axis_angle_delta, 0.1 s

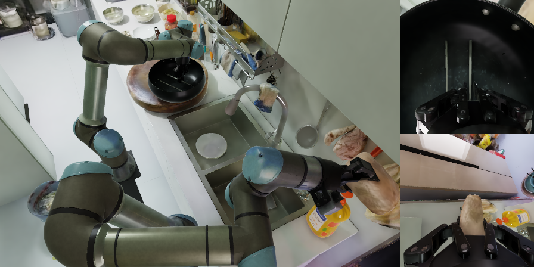R 473 -414 738, 82 -41 -41, -37 18 -91, 54. L 508 607 297, -19 -9 -98, 89 41 -21, 20. Camera -28 -479 1334, 32 53 -79, 85 -52 0

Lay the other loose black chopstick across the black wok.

right position: 0.0 0.0 0.0; rotation: 0.79 0.60 0.08 0.1; gripper: 2.0
left position: 0.1 0.0 0.3; gripper: 1.9
